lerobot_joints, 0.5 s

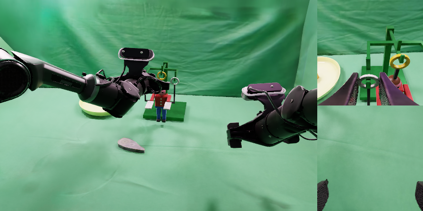R joints 8 70 -32 23 13 -27, 312 -229 128, 67 19 -72, 27 -96 0, 99. L joints -40 113 -73 -67 -43 49, 488 62 184, 97 -1 -25, -1 -100 -2, 24. Camera -273 -99 511, 87 14 -47, 16 -99 0
{"right_j1.pos": 8.1, "right_j2.pos": 70.1, "right_j3.pos": -32.5, "right_j4.pos": 23.2, "right_j5.pos": 12.6, "right_j6.pos": -27.4, "right_grip.pos": 99, "left_j1.pos": -39.6, "left_j2.pos": 112.5, "left_j3.pos": -73.1, "left_j4.pos": -66.6, "left_j5.pos": -42.5, "left_j6.pos": 49.0, "left_grip.pos": 24}

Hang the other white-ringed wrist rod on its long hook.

{"right_j1.pos": 8.1, "right_j2.pos": 70.1, "right_j3.pos": -32.5, "right_j4.pos": 23.2, "right_j5.pos": 12.6, "right_j6.pos": -27.4, "right_grip.pos": 100, "left_j1.pos": -39.6, "left_j2.pos": 112.5, "left_j3.pos": -73.1, "left_j4.pos": -66.8, "left_j5.pos": -42.5, "left_j6.pos": 49.1, "left_grip.pos": 41}
